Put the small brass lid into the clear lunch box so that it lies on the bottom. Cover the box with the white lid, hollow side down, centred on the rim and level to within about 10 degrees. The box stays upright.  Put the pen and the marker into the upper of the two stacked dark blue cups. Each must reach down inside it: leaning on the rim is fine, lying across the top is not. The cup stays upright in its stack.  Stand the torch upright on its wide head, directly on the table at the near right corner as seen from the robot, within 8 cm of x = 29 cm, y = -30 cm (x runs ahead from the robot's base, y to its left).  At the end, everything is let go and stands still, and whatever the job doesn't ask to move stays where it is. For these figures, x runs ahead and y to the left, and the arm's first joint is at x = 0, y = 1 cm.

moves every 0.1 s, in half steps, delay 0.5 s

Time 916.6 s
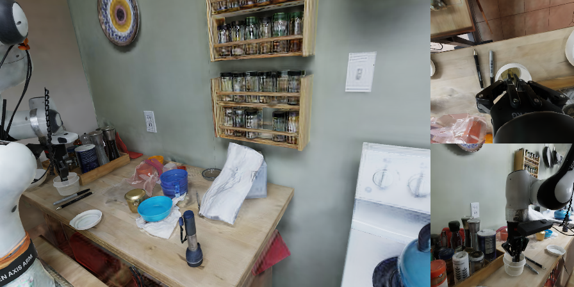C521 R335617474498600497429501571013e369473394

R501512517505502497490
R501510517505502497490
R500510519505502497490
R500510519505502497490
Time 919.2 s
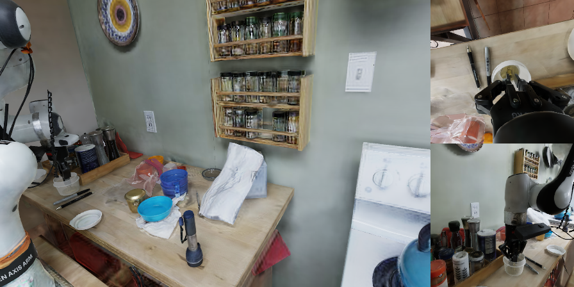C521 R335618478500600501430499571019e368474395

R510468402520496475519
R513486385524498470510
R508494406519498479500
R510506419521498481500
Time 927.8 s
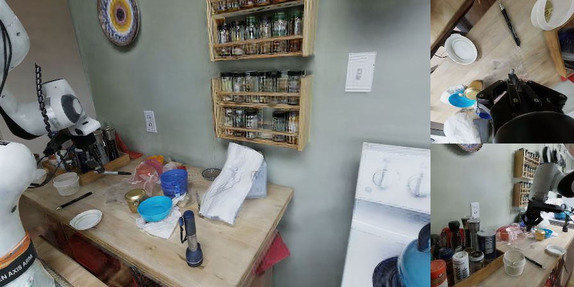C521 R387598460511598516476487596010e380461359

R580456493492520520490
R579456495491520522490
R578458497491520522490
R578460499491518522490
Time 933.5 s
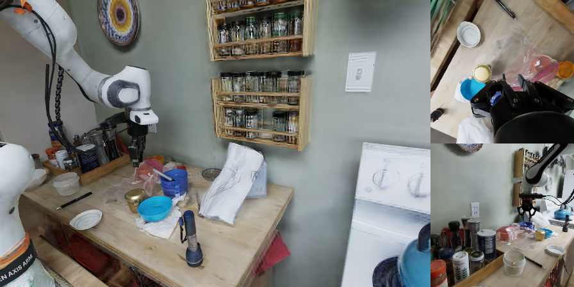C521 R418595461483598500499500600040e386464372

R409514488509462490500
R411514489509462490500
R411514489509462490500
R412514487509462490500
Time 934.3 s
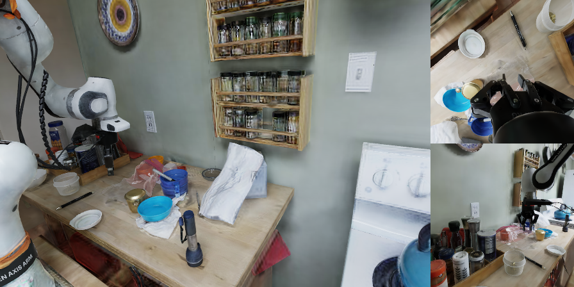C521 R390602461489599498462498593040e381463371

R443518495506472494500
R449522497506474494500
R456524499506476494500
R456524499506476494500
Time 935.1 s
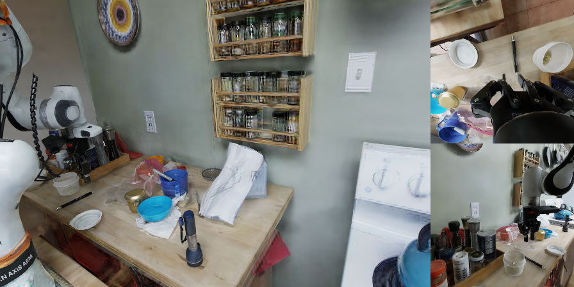C521 R366607459496600498435499576040e376464373

R476512503506486495500
R478512504506488495500
R479510506506488495500
R479510506506488495500
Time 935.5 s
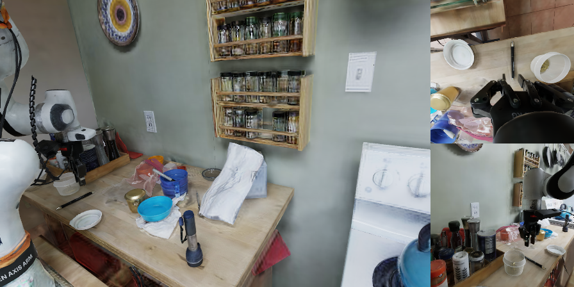C521 R361610459497600498429499570040e374464375

R479510506505488497500
R483506507505492497500
R489504507505494497500
R494502506505494497500
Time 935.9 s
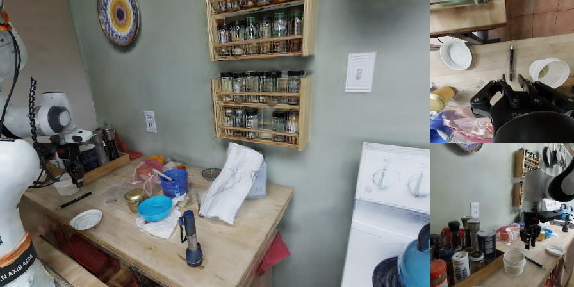C521 R358612458498600498425500566040e373465376

R494500506505496497500
R494500506505496497500
R494500505505496497500
R497500503
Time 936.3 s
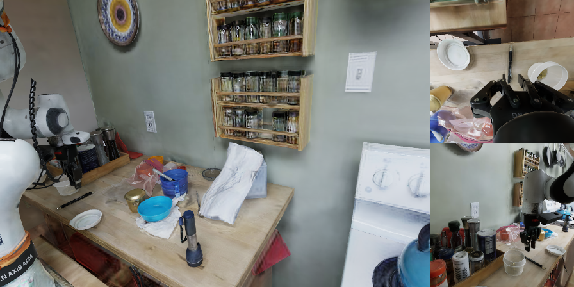C521 R356613458499600498423501564040e372465378

R497502501
hold
R503502497
R505500497
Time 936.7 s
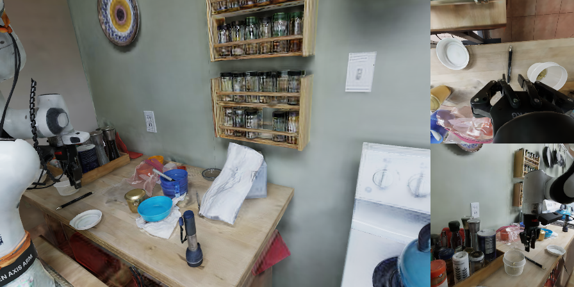C521 R356613459499600498422501563040e372465378

R503500497
R503500497
hold
hold
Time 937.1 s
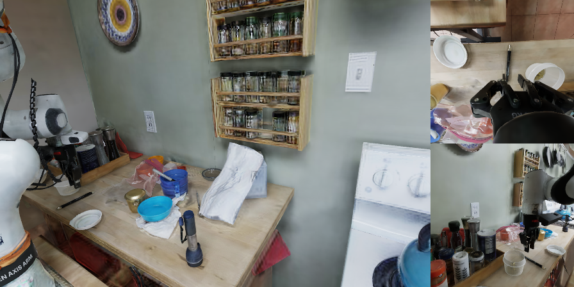C521 R355613459500600500421500561040e371465378

hold
hold
R498516499
R498534499
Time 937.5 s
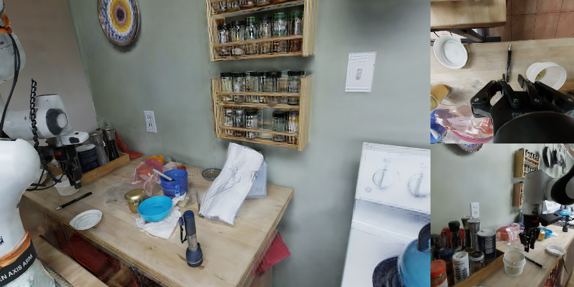C521 R355613459500600500422500562040e371465378

R499534497
R498544499
R497544501
R497542503
R495534503
R494528505
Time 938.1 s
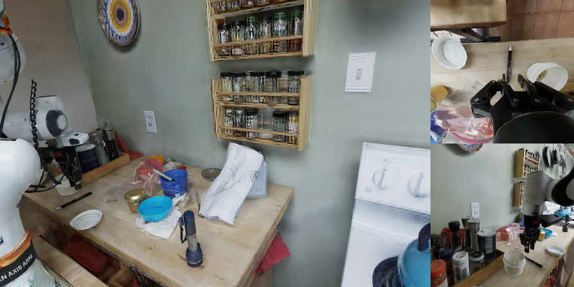C521 R355615459500600500422500562040e371466379

R494524505
R494522506
R492522506
R492522506
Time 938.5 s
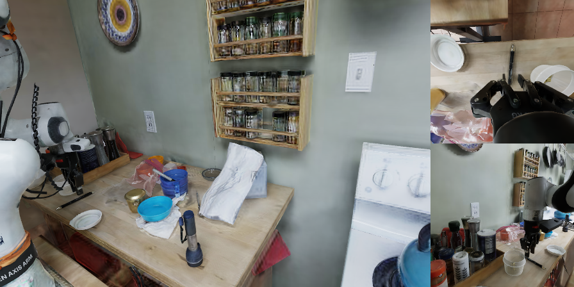C521 R356620458501600500422500562040e370468383

R492518506
R491516508
R491512508
R491508508
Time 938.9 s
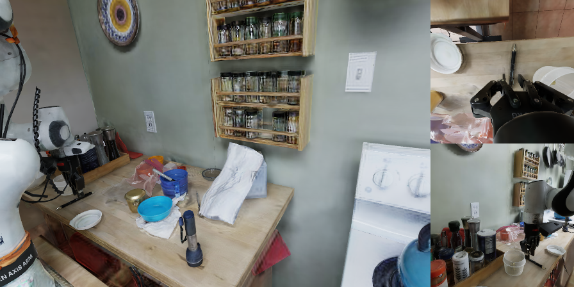C521 R356623458501600500421501562040e369469386

R491508508
R491506510
R491508508
R494506506
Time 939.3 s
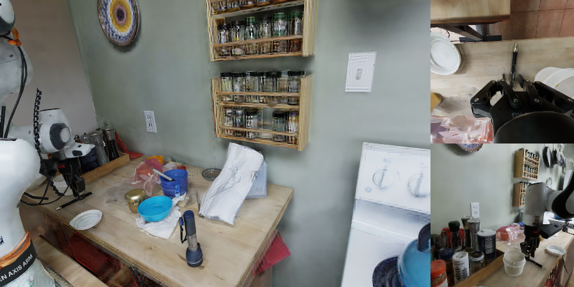C521 R356625458501600500421501562040e368470388

R499506502499500502460
R502504501499500502460
R504502501499498502463
R504500501499498502472
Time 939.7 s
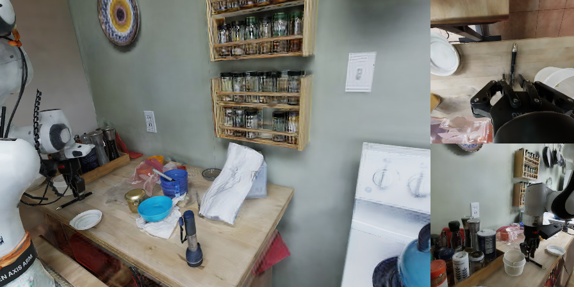C521 R356626458501600500422500563040e368470388

R504500501500498500482
R504500501500498500490
R502500501500498500490
R502500501500498500490
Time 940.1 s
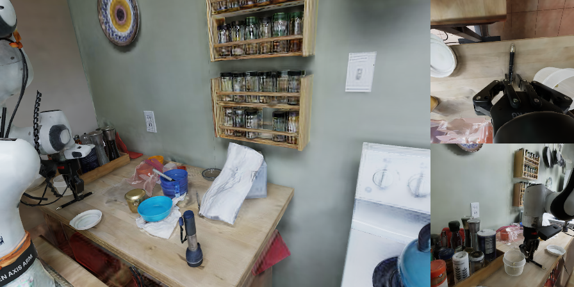C521 R355626459500600500423500563023e368471389

hold
hold
hold
hold
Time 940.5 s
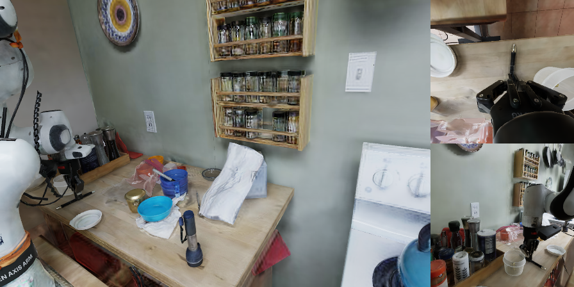C521 R355626459500600500422500563010e368471390

R500472500
R500444500
R517422499499492502490
R533408494498486506490
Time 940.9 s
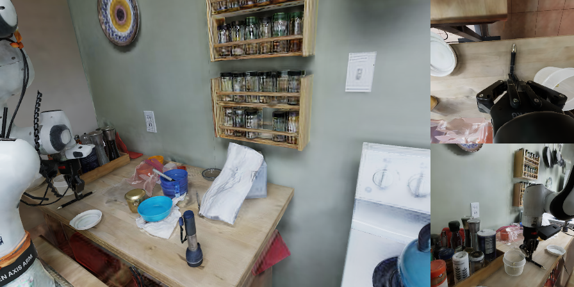C521 R355626459500600500422500563010e368470389

R559414491499476510490
R577428488500468515490
R587442483499462516490
R588452479499460516490
R586456481501460517490
R583456482500460519490
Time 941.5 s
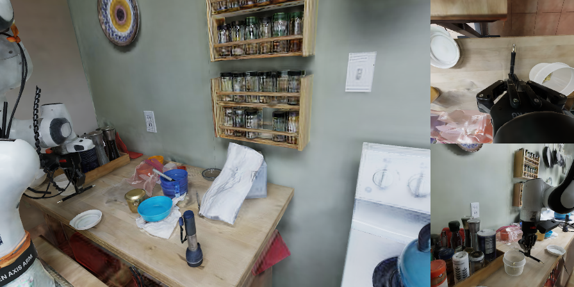C521 R357619462498600501419498559010e370468385

R580456485500458519490
R578454491500458519490
R576454497505458518490
R576454499507460519490
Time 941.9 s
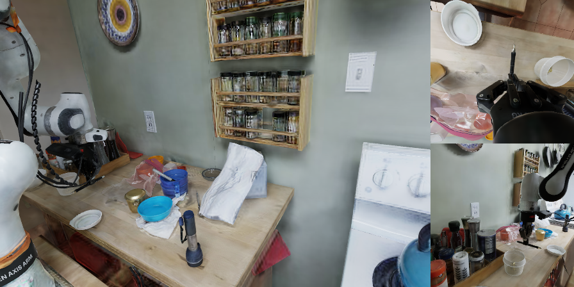C521 R370612463491600501410491543010e376465379

R576454499509460518490
R578454499512460516490
R578454499517460514490
R576456499521462513490
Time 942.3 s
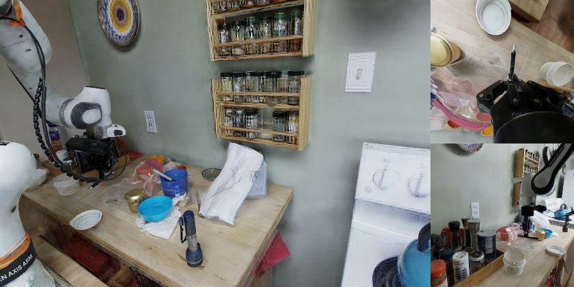C521 R384608462483599500404483522010e379465376

R576456499523462513490
R574456498526462512490
R575454500530462511490
R575454502532464510490
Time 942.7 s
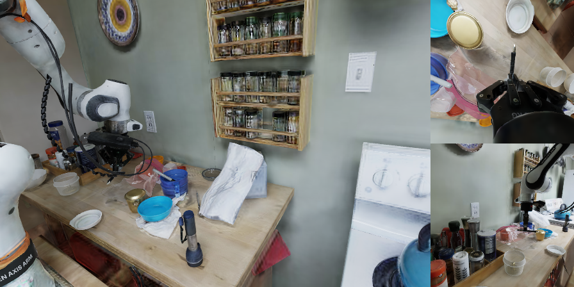C521 R397603464476597501403476501010e383465376

R575454502534464511490
R575454502536464511490
R576456505536464511490
R578460505536464511490
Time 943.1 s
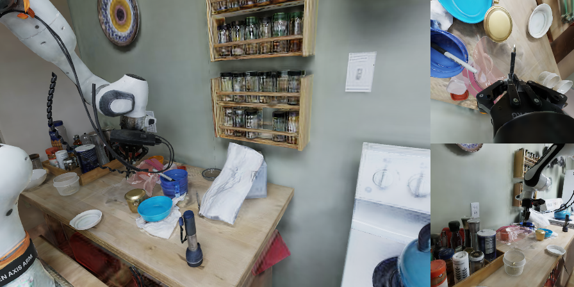C521 R410599465471595508406473478010e386465375

R581466509535464509490
R582474511535464509490
R582490513538466506490
R581502515541468504490
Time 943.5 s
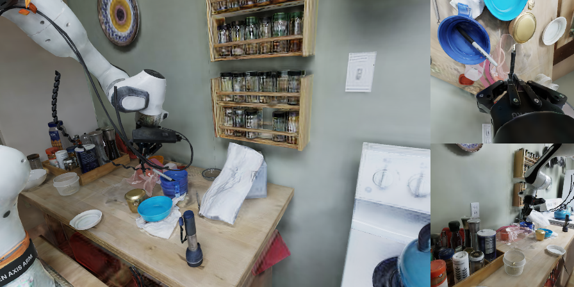C521 R423593466465592519413476457010e389465374

R572526512537472501490
R562544511534476500490
R537538508521484500490
R518542508510490501490
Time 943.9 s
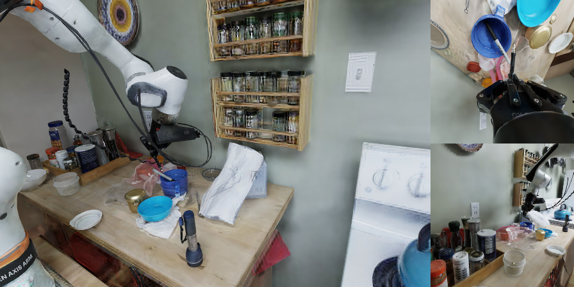C521 R435588466458585530423484438010e392466375

R506538508505492504490
R500534508503494503490
R498524508
R498520506
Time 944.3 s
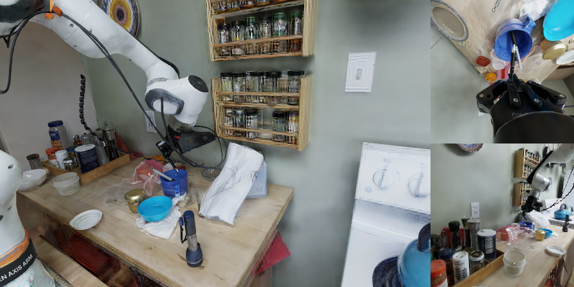C521 R447592467453578541432499426010e398470382

R498516506
R499514504
R499514504
R501510503
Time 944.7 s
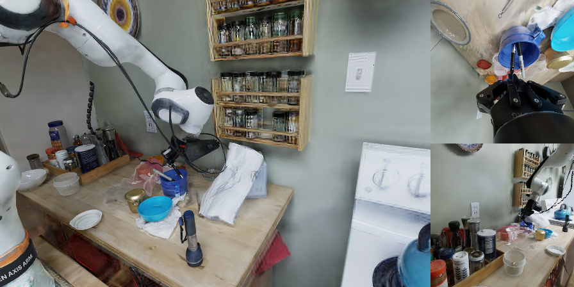C521 R448598467453578541434500424010e401473387

R501510504
R501512504
R501510504
R501508504
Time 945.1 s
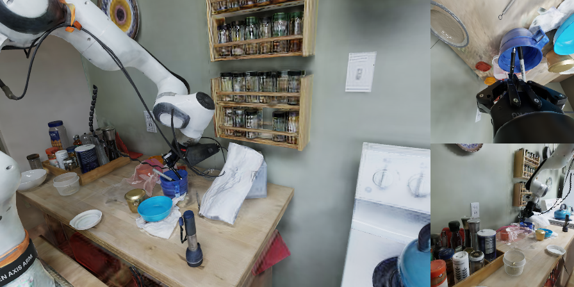C521 R448602468452577541435500424010e402474389

R501502504
R501498504
R501496504
R501496503
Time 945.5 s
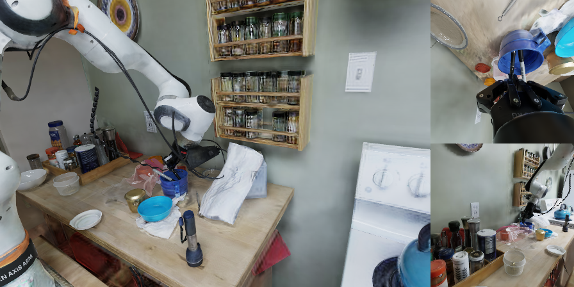C521 R448604468451577541435500424010e403475391

R501496503
hold
hold
hold
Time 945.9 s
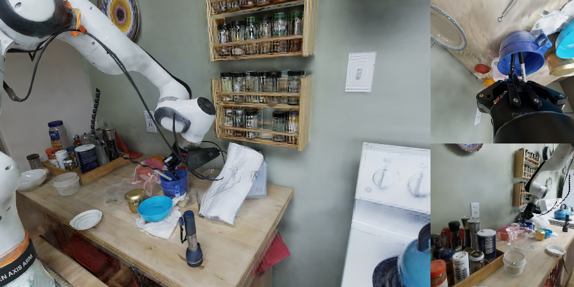C521 R448605468451577541435500424010e403476391

hold
R498498499499502502515
R498498499499502502515
R498498499499500502515
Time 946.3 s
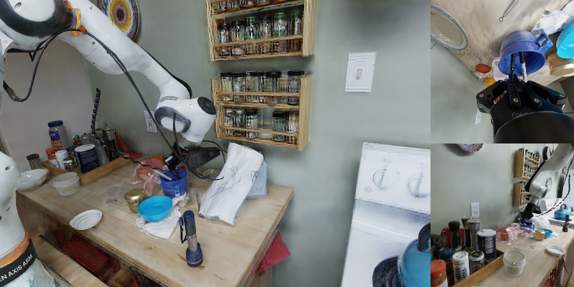C521 R448605468452577542435500424010e403476391

R498498499499500502507
R504484495
R509468490
R514454483498502499500
R513444477
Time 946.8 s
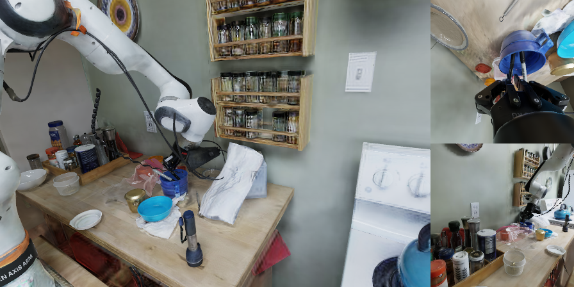C521 R448604468452577542435500424022e403476391

R486448464483506495500
R457456455469512490500
R426472450461516486500
R405486449456520480500
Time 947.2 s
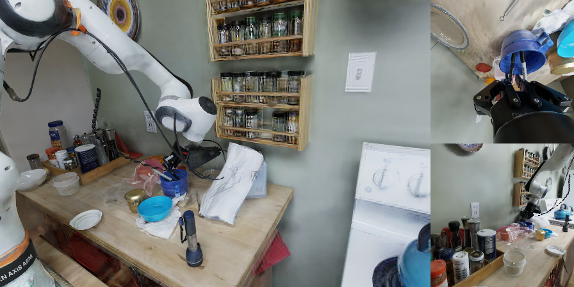C521 R449603468451576543435501424025e403475390

R397494447455522477500
R396498444455522476500
R400498446457524476500
R403496447459524477500
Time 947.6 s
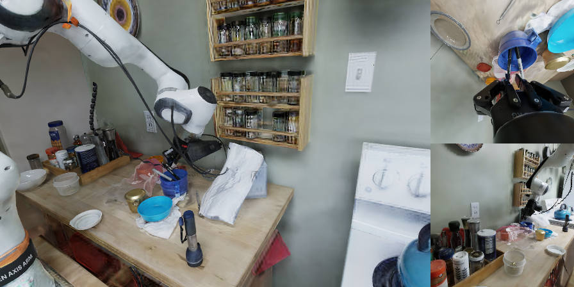C521 R449598465453580538433495426025e401472386

R405496447459524477500
R407496450461524477500
R410498453462522475500
R409500455462522475500
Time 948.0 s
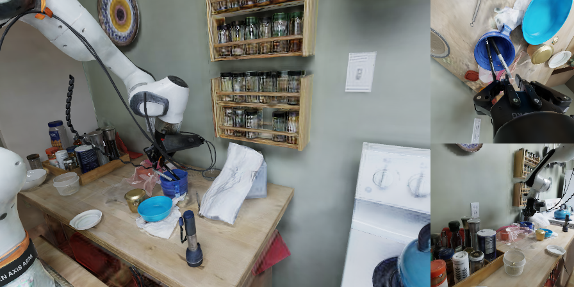C521 R435598460464591520425485435025e393467378

R408500452459522477500
R408498452458522479500
R411498451457522478500
R414496452457522476500
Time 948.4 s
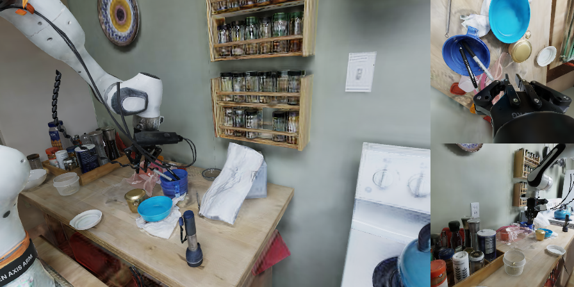C521 R421599453474597501417478448025e388464372

R417496457457522476500
R420498462455520476500
R423508465456520474500
R426518469455518471500
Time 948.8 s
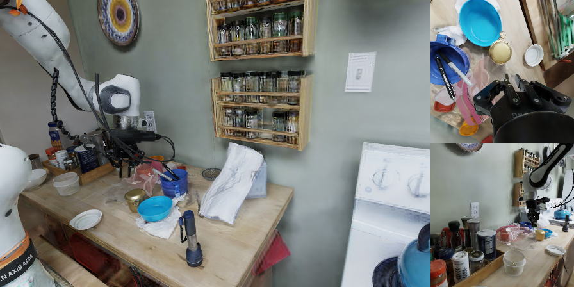C521 R406601447483596479410477464025e384463371

R453518481465512477500
R461522484468510475500
R467524485470510476500
R469522486472510476500
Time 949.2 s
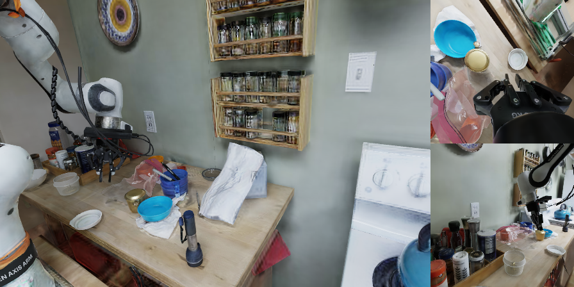C521 R393600440488592462405478478025e382464373

R478518491479506479500
R483516495483504480500
R485514495484504483500
R487512494484504483500
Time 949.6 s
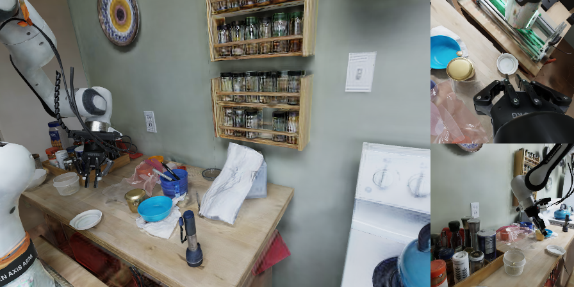C521 R383603436492584447402483488025e379466381

R489512496486502483500
R489512496488502484500
R490512497490502484500
R490510497490502484500
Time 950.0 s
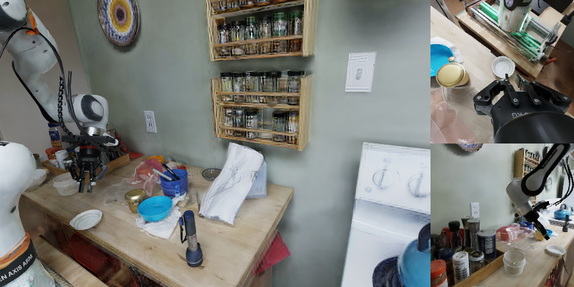C521 R378606434495579438401489494025e377469388

R490510497490502486500
R494506498492500487500
R498502499495500490500
R500500500497498491500
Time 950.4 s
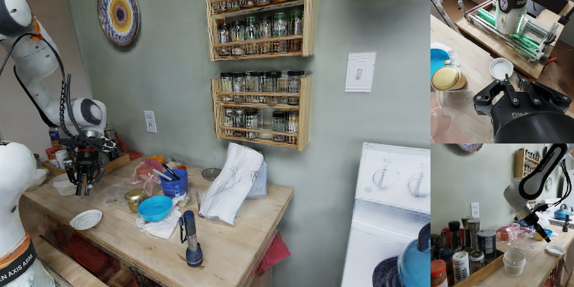C521 R376608433497575434400493497025e376472392

R502496501496498492500
R502496501498498493500
R502496501498498493500
R504498501498498493500
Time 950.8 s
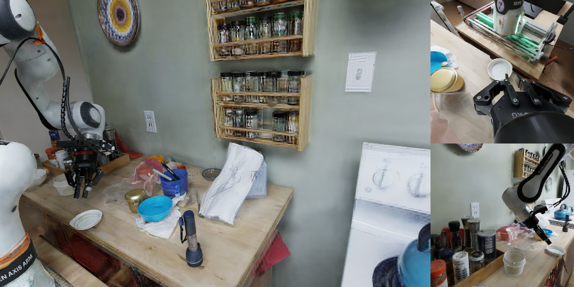C521 R374610432498573431400496498025e375473395

R504498499500498494500
R506500500
R506500500
R506500500
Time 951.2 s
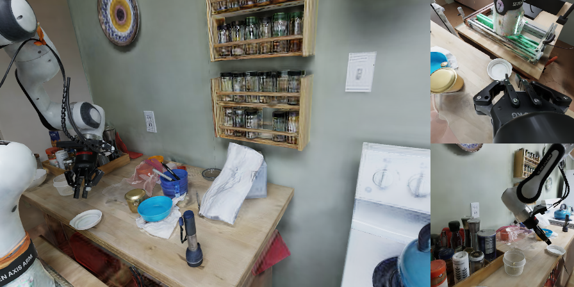C521 R374610432499572431400497499025e375474396

R504500499
hold
hold
hold
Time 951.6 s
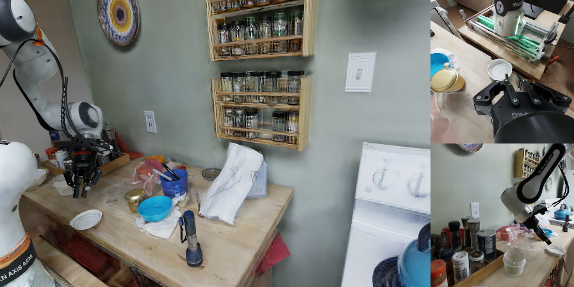C521 R374610432502572430400500498025e374474396

hold
hold
hold
hold
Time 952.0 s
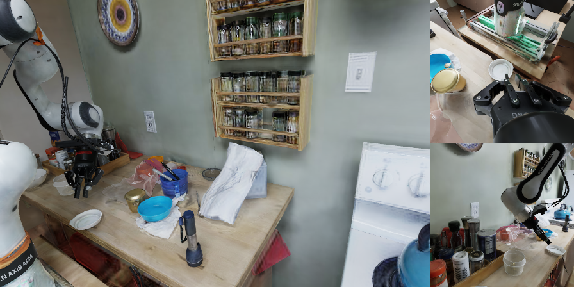C521 R374610432502572430400500498025e374474397

R495508484485500502500
R491516468470500501500
R487524456458500500500
R483532455452500500500
R478536457451502502500
R475538461453502502500
R474530475466504502500
R477530487478504504500
R478526491486504504500
